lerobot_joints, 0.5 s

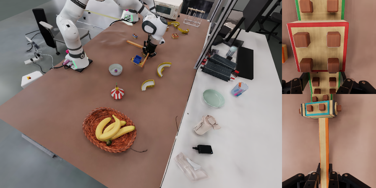R joints 58 39 -37 -96 28 112 -85, 526 -231 96, -25 -3 -97, 96 9 -25, 17. L joints -58 46 9 -95 -31 150 -119, 472 -28 14, 2 -26 -96, 100 8 0, 64. Camera 851 -1151 851, -20 55 -81, 90 43 7
{"right_j1.pos": 57.7, "right_j2.pos": 39.0, "right_j3.pos": -36.6, "right_j4.pos": -96.3, "right_j5.pos": 28.3, "right_j6.pos": 111.7, "right_j7.pos": -84.6, "right_grip.pos": 19, "left_j1.pos": -58.0, "left_j2.pos": 46.3, "left_j3.pos": 8.8, "left_j4.pos": -94.8, "left_j5.pos": -31.4, "left_j6.pos": 149.9, "left_j7.pos": -119.1, "left_grip.pos": 72}

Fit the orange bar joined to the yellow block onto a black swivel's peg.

{"right_j1.pos": 61.1, "right_j2.pos": 42.2, "right_j3.pos": -37.1, "right_j4.pos": -93.2, "right_j5.pos": 27.8, "right_j6.pos": 120.2, "right_j7.pos": -80.0, "right_grip.pos": 0, "left_j1.pos": -58.0, "left_j2.pos": 46.3, "left_j3.pos": 8.8, "left_j4.pos": -94.8, "left_j5.pos": -31.4, "left_j6.pos": 149.9, "left_j7.pos": -119.1, "left_grip.pos": 27}
